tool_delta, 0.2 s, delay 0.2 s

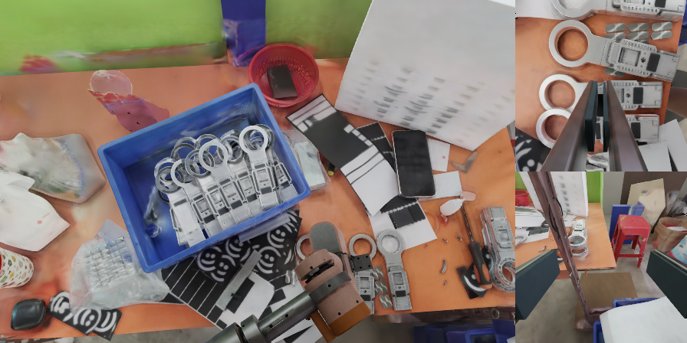R 568 722 -105, 1 36 93, 100 -2 -1, 78. L 168 799 65, 34 94 6, 19 0 -98, 4. Camera 848, 0 95 32, 100 0 0

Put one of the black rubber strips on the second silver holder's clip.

R502500499 L497498514500500500498
